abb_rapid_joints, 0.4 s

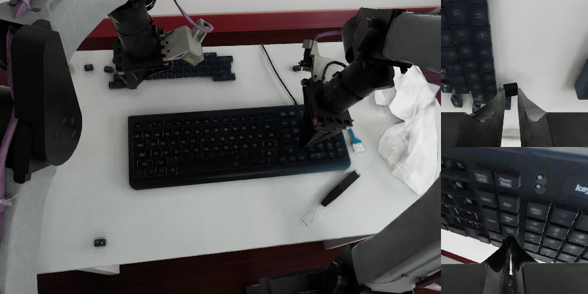R joints -14 105 65 -54 -20 -13, 268 -244 32, 2 34 -94, -3 -94 -34, 0. L joints -22 143 128 -74 6 68, 445 66 27, -3 -10 -99, -100 0 3, 14. Camera 45 -1 558, 40 -14 -91, -16 -98 8
T_ROB_R: MoveAbsJ [-14.1,104.6,64.7,-53.6,-19.7,-12.7], vmax, fine, tool0;
T_ROB_R: g_MoveTo 0.0;
T_ROB_L: MoveAbsJ [-21.9,143.0,127.6,-73.7,6.2,67.7], vmax, fine, tool0;
T_ROB_L: g_MoveTo 13.6;

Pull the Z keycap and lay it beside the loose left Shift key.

T_ROB_R: MoveAbsJ [-14.3,105.0,61.3,-51.8,-19.1,-12.9], vmax, fine, tool0;
T_ROB_L: MoveAbsJ [-22.0,142.4,127.0,-72.5,6.0,67.8], vmax, fine, tool0;
T_ROB_L: g_MoveTo 7.7;
